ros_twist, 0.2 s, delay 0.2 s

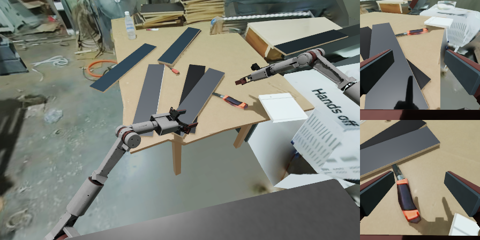R 760 -476 124, 63 24 -74, 36 -93 1, 78. L 580 -158 104, 36 -85 -39, -92 -39 -1, 78. Base. Head -12 52. Camera 113 -11 696, 61 -13 -78, -20 -98 0

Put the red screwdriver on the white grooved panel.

right_twist: {linear: {x: 0.000, y: 0.000, z: 0.000}, angular: {x: 0.00, y: 0.00, z: 0.00}}
right_gripper: {position: 0.078}
left_twist: {linear: {x: 0.000, y: 0.000, z: 0.000}, angular: {x: 0.00, y: 0.00, z: 0.00}}
left_gripper: {position: 0.078}
cmd_vel: {linear: {x: 0.039, y: 0.029}, angular: {z: 0.03}}
head: {pan: 0.00, tilt: 0.00}
